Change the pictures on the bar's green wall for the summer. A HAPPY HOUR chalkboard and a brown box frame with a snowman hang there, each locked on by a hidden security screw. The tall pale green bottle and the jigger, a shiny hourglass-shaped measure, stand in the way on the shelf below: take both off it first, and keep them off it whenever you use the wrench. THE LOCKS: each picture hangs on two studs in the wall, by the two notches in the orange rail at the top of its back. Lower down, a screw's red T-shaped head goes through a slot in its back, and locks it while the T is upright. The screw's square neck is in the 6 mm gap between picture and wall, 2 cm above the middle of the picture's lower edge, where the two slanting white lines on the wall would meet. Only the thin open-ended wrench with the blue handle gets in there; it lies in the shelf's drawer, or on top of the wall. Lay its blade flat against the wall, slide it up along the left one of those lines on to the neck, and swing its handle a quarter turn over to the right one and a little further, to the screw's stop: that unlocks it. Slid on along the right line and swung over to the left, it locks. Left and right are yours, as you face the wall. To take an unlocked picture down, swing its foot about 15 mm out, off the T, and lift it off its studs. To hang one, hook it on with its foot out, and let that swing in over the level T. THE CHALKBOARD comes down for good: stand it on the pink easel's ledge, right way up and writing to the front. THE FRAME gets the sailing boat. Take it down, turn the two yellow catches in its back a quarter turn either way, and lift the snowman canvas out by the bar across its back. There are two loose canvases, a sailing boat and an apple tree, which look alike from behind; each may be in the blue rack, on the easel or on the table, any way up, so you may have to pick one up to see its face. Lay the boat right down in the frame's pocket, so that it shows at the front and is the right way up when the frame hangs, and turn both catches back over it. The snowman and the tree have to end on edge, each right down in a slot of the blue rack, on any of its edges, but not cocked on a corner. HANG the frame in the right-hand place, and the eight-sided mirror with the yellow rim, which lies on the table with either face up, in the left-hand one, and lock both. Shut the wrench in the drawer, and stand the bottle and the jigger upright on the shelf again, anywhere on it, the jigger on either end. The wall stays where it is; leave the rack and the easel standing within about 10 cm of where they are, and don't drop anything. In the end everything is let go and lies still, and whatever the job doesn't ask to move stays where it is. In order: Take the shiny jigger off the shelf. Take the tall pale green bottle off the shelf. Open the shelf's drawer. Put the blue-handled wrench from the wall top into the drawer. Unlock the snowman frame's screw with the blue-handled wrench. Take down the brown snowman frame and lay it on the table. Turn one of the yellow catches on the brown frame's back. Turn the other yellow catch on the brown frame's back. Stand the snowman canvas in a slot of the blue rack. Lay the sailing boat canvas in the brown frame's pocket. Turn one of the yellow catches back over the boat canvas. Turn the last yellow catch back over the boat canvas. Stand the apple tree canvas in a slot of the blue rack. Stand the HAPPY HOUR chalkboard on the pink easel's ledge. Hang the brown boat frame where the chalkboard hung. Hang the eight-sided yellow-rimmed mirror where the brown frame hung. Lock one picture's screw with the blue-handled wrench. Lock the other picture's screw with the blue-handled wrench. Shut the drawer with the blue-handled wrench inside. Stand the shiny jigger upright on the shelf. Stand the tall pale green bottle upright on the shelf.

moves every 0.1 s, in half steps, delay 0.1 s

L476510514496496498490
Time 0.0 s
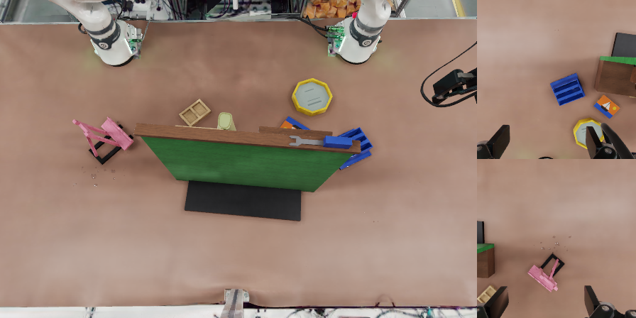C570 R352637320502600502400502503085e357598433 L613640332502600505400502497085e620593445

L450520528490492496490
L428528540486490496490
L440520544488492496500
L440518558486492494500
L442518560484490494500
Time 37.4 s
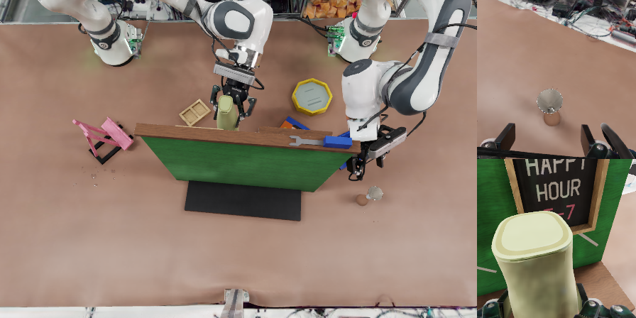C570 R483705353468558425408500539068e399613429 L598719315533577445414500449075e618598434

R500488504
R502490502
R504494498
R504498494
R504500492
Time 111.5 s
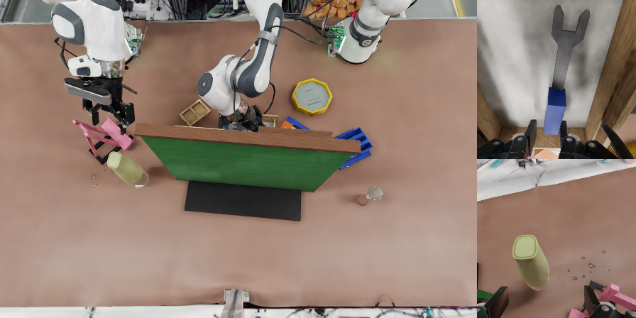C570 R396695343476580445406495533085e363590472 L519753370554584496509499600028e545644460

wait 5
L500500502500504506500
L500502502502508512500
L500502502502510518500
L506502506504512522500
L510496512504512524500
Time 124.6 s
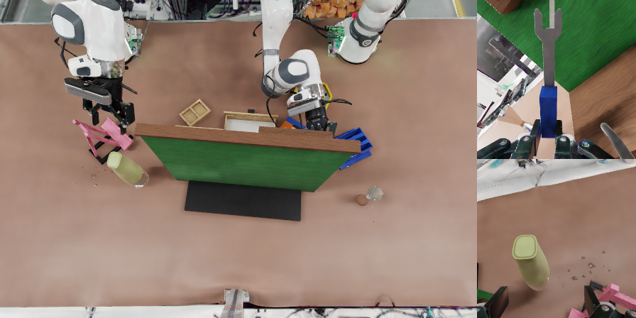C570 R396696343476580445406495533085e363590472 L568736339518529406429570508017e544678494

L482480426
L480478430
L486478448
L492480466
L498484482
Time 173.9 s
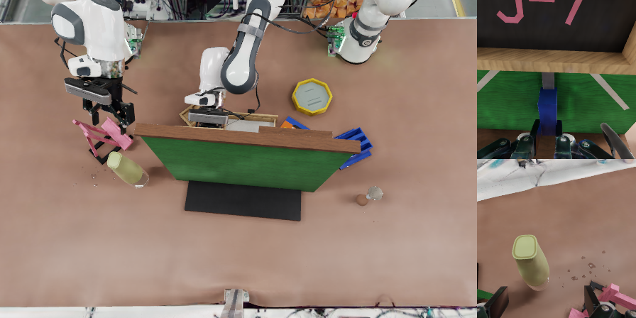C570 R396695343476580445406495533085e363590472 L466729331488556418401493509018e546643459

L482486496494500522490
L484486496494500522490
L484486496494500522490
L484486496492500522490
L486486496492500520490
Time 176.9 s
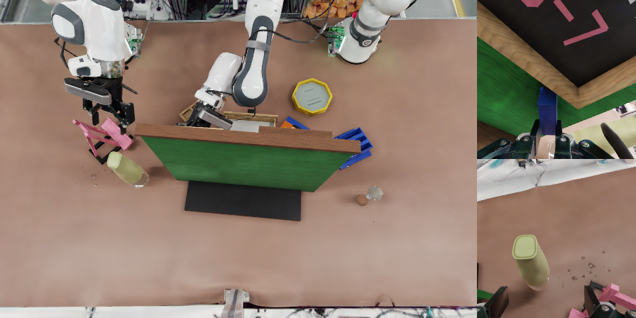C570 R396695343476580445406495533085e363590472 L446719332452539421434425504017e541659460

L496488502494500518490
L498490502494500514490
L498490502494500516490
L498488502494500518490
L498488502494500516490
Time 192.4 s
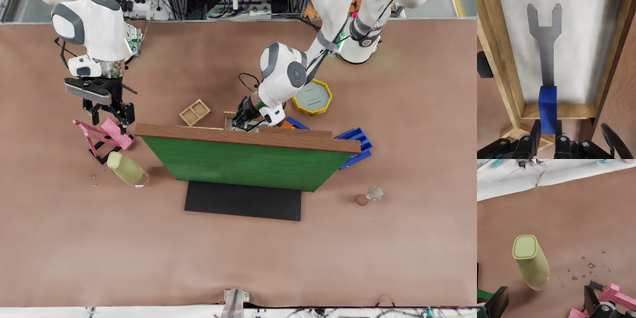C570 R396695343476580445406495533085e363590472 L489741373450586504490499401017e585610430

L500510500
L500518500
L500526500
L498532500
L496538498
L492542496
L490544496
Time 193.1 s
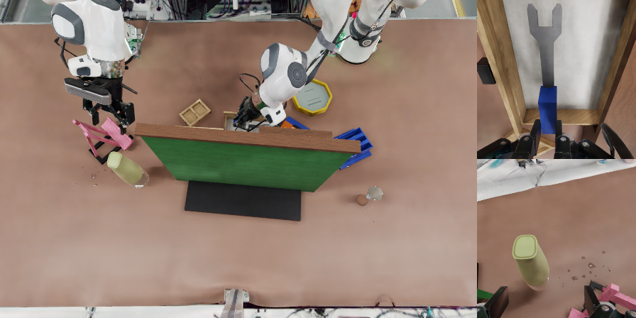C570 R396695343476580445406495533085e363590472 L490743374451587504490500400017e585610430

L488542496
L486536496
L484532494
L482530492
L482526490
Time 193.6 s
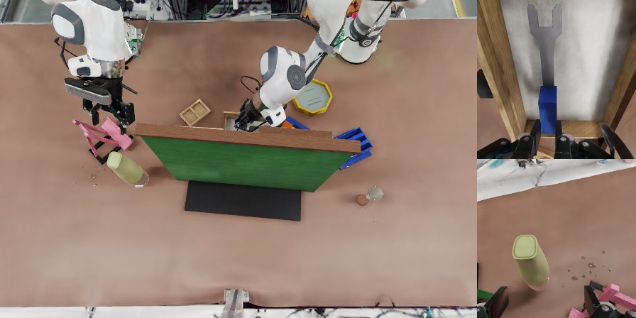C570 R396695343476580445406495533085e363590472 L491748375452587504490500400017e583612428

L480526488
L480524488
L480524486
L478520486502500506490
L478518486502500506490
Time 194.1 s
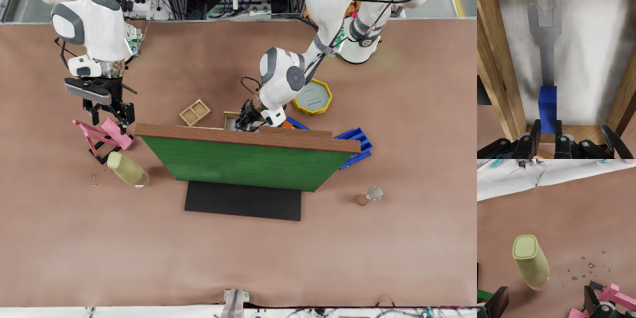C570 R396695343476580445406495533085e363590472 L492750375452588504490500400017e583613427

L478516486502500506490
L480514486500500506490
L480514488500500506514
L482514488500502506513
L488512490500502504513
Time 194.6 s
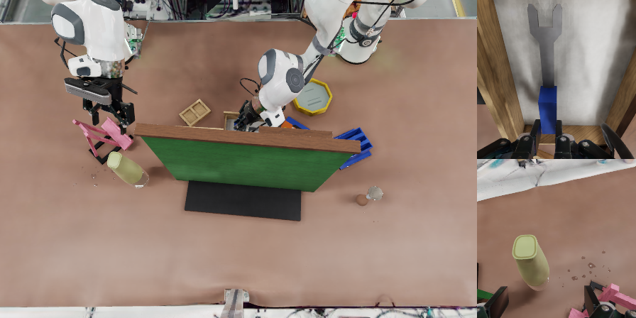C570 R396695343476580445406495533085e363590472 L490751375450587504491500400025e582614426

L494506494500502502506
hold
hold
L502496506
L502496504
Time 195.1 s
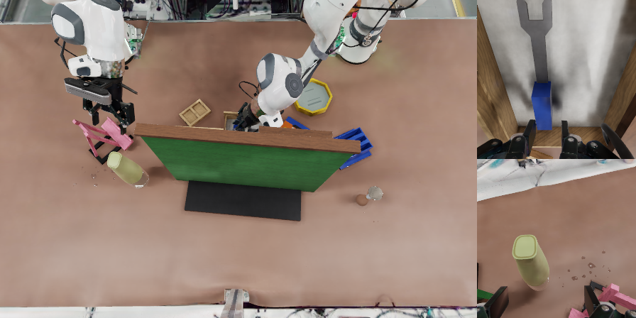C570 R396695343476580445406495533085e363590472 L488752373449586505490500401031e582616424

L504496502
L504496502
L504496502
L504496502
L504496502
L504496502
L504496502
L504496502
L504496502
L504496502
L506498504
L506500504
L506502504
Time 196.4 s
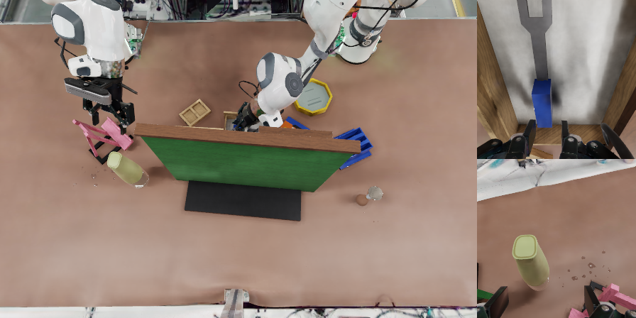C570 R396695343476580445406495533085e363590472 L488752373449586505490499401031e582616424

L504502502
hold
hold
hold
hold
R546490502496488518460 L508484500
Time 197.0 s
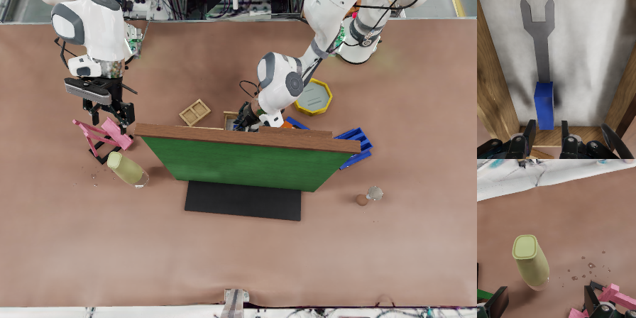C570 R396695343476580445406495533085e363590472 L489752374450586505490499401031e582615424

R590480501490478538460 L518468498
R632470501484468554460 L536448498
R656470495482464558468 L550432500
R664476489482466556482 L572432502
R662480481484466554494 L590436501
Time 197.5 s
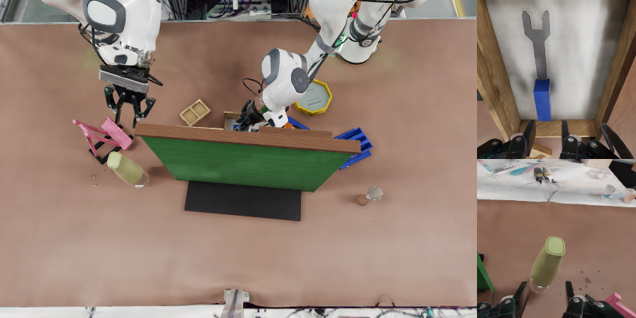C570 R412689346465568435406469518041e367591470 L493746372450586503490498401031e586611427

R658486477484468550500 L616450499
R656488475486470548500 L632462497
R648490477488472544500 L644470495
R644492477490474542500 L648472495
R640490479492476540500 L646470495
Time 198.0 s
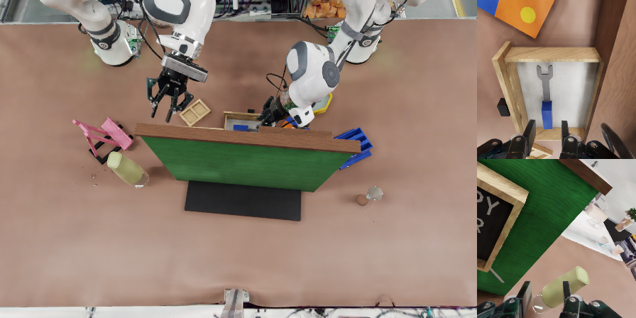C570 R441682347460546421422438504038e377594454 L517738370451587504490499400031e598601435

R638490481492476538500 L644468495
R642490485492476538500 L642466495
R646488487490474538500 L642466495
R654488489490474540500 L642466493
R660490491490474542500 L644466493
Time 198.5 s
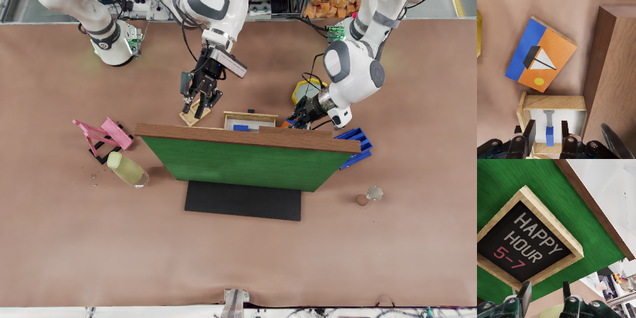C570 R463677347463532413439421498038e388601442 L542734368450587504491500400031e608596442

R666492493490474542500 L646468491
R668494493490474542500 L646468491
R668496493490476540500 L646468489
R668496495488476540500 L646470489
R668494495488478540500 L646470487
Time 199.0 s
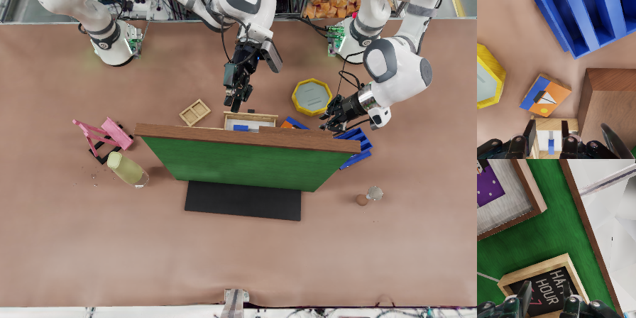C570 R494672349473515405467406494038e405614436 L572729365449586504492500400031e618592450

R668494497488478540500 L646470487
R666496497488478538500 L604478489
R666496497488478538500 L560484494
R642498465490480532500 L522490494
R622502435492482526500 L506494496500504496500
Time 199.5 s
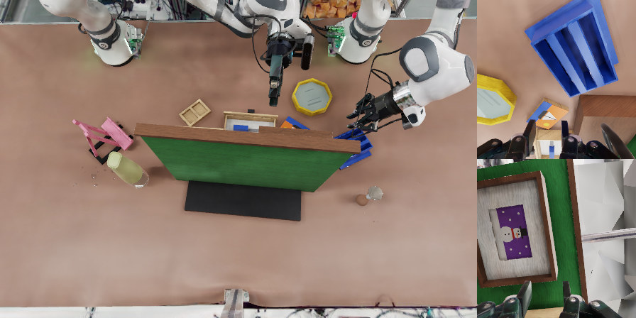C570 R520668352484504401491400497038e418626436 L590725364448586504492500400031e622592453

R580508432494488516500 L506496496500504496500
R548510444496494508500 L506496494
R530512468 L504494494
R526510486 L502494492
R524508494498494500500 L502494492
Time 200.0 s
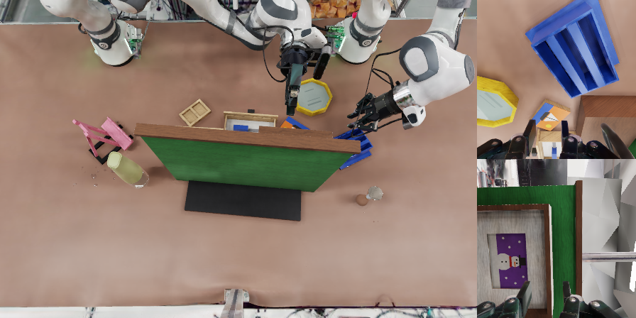C570 R530668344488501401500400499038e424637435 L591725364450586505490500401031e622592453

R522508494498494500500 L502496494
R516510492
R510510492
R506506494
R502502496
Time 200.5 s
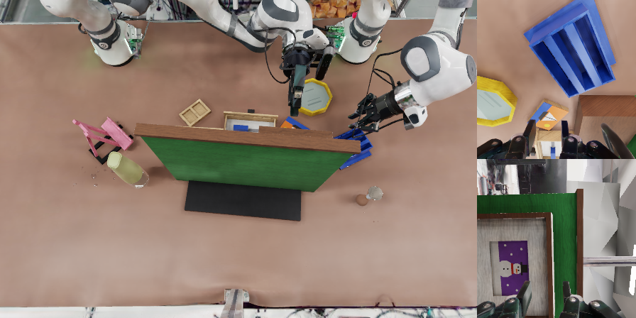C570 R532669343490500400501400500038e425638435 L591725364450586505490500400031e622592453

hold
hold
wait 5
R498498484
R496498464
R496496448
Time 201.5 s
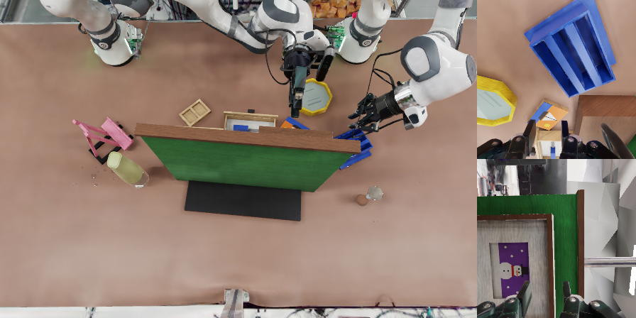C570 R533669343490500400500400500038e425639435 L591725364450586505490500400031e622592453

R494498440
R496502450
R498506458
R500508466
R502508474
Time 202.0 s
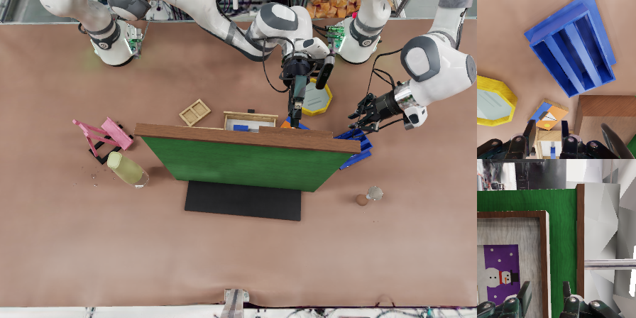C570 R531667334491500400501400500038e424641432 L591725364450586505490500400031e622592453

R500508476
R500508474
R500508474
R500506476
R500506478
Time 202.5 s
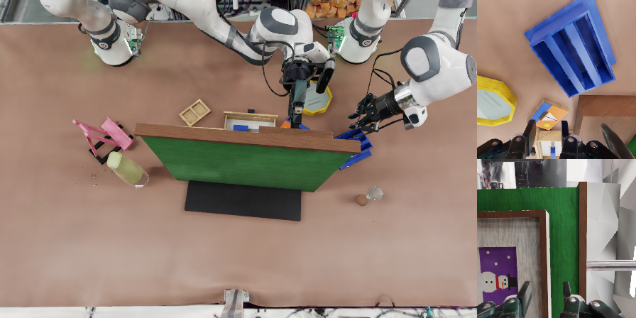C570 R531668331491500400501400500038e425642432 L591725364450586505490500400031e622592453

R500506478
R500506482
R500508486
R500508490
R500508490
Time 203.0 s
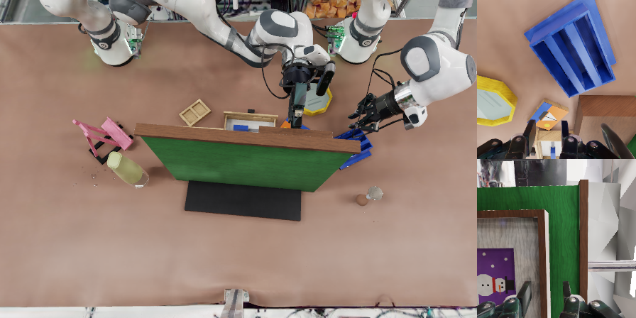C570 R531668329491500400501400500038e425643431 L591725364450586505490500400031e622592453

R500506492
R500506492
R500506492
R500504494
R500502496
hold
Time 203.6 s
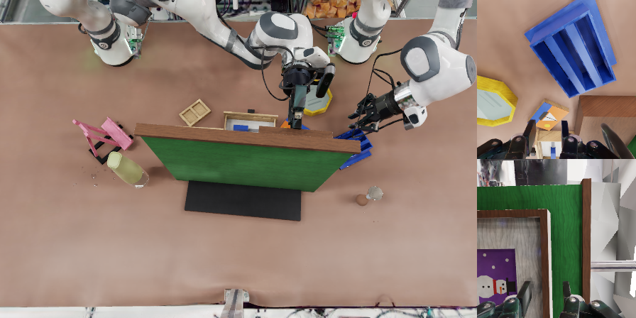C570 R531668328490500400501400500038e425644431 L591725364450586505490500400031e622592453

hold
R500500502500500500462
R500500502500500500462
R500500502500500500463
R500500502500500500477
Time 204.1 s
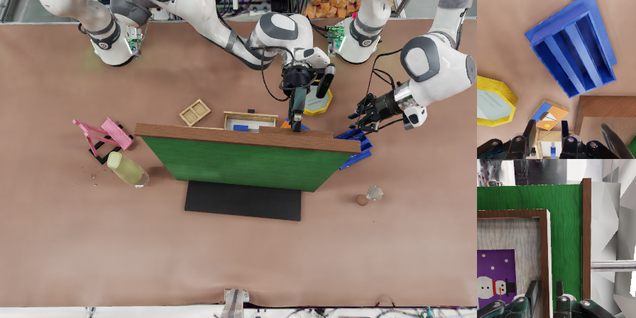C570 R531668328490500400500400500016e425644431 L591725364450586505490500400031e622592453

R500500502500500500491
R500498502500500500491
R500498502500500500491
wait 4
R500496502506500500491
R500494500512500498491
R500494500518500498491
R498492498524500498491
R498492498526500498491
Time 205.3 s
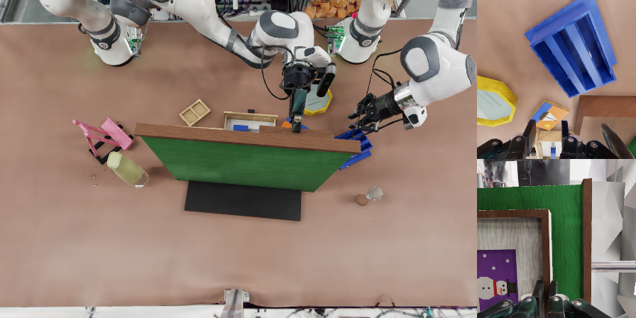C570 R531668328490504401500400496009e425644430 L591725364450586505490500400031e622592453

R498492498526500498491
R498494498520500498491
R498496500514500498491
R498498500508498498491
R498498502506498498491
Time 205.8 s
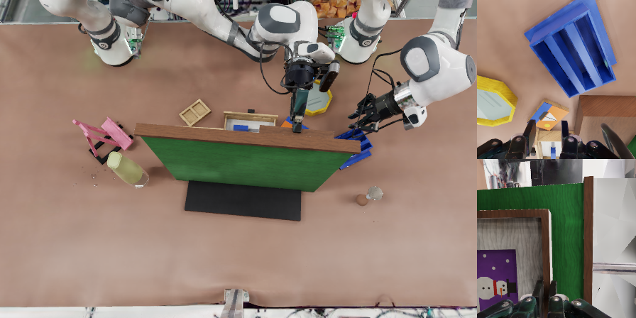C570 R531667328490514402499401486009e424643430 L591725364450586505490500400031e622592453

hold
hold
hold
hold
hold
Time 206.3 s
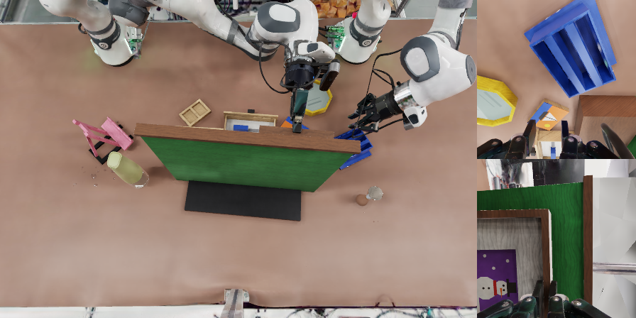C570 R531667327490517402498401483009e424643430 L591725364450586505490500400031e622592453

hold
hold
hold
hold
hold
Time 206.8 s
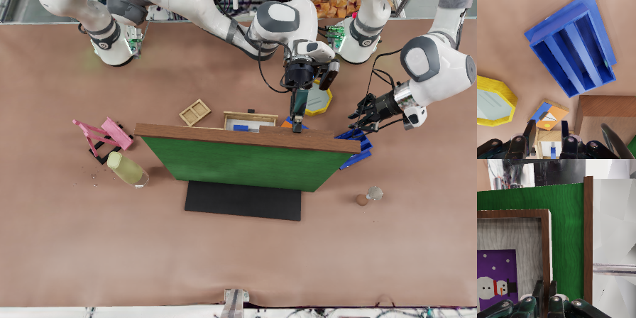C570 R531667327491517402499401483009e423642429 L591725364450586505490500400031e622592453

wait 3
R500496500
R500492498
R500486498
R500480498
R500474498
R500470498
